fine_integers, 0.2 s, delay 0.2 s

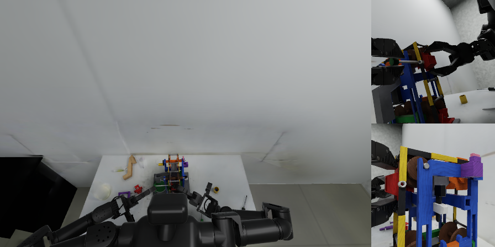R 268 -13 238, 48 88 0, 1 0 -100, 60. L 265 109 234, 47 -87 16, 34 1 -94, 15. Camera -91 -56 1232, 67 -3 -74, -2 -100 2
26839,-1324,23804,-15353,3853,-4003,6013,26545,10871,23405,-1645,17195,-18595,1514

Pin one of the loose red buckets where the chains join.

26833,-1312,23814,-15347,3857,-4009,1982,26572,10235,23348,-1650,17187,-18588,0
